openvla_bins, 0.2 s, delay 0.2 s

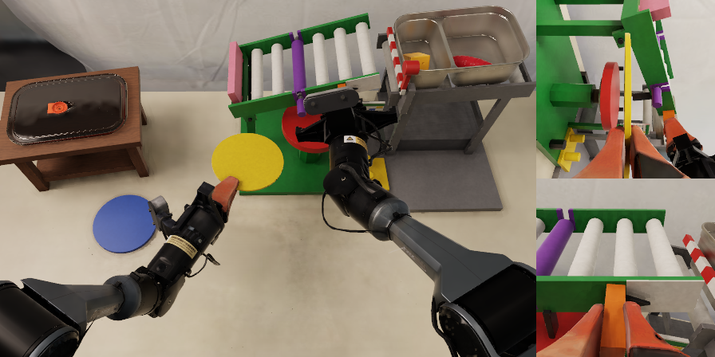R 131 -136 786, 7 -70 72, 95 -17 -26, 15. L -67 13 782, 48 -70 53, 5 -57 -82, 4. Camera 849, 0 -51 -86

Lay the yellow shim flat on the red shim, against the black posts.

128 128 128 128 128 128 0 136 131 132 127 129 132 0
